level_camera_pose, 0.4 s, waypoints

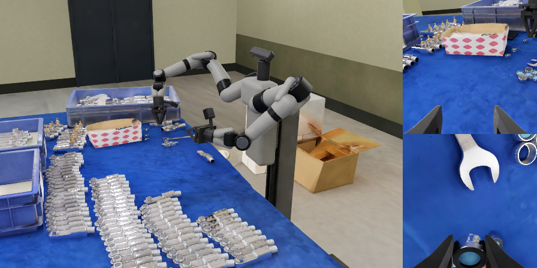R -221 692 2078, 5 96 -27, -16 -26 -95, 22. L -40 582 1636, -73 5 69, 68 14 72, 37. Camera 780, 0 34 94, 100 0 0
R445673770505596473484474405022 L490646659427505569568514572037

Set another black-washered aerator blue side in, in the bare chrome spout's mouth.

R465658740515576437492437423011 L495647673448491585585496552037
